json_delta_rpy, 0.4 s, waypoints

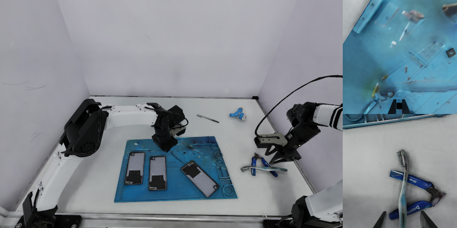R 230 -384 95, -1 34 -94, 100 -1 -1, 39. L 314 26 24, 11 -12 -99, -72 -69 0, 7. Camera -168 5 656, 76 1 -65, 2 -100 1

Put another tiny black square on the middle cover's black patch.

{"right": {"rotation": {"roll": -0.1, "pitch": -0.1, "yaw": 0.0}, "grip": 0.43}, "left": {"position": {"x": -65.7, "y": 9.7, "z": 48.0}, "rotation": {"roll": -1.7, "pitch": -1.4, "yaw": 0.5}, "grip": 0.04}}
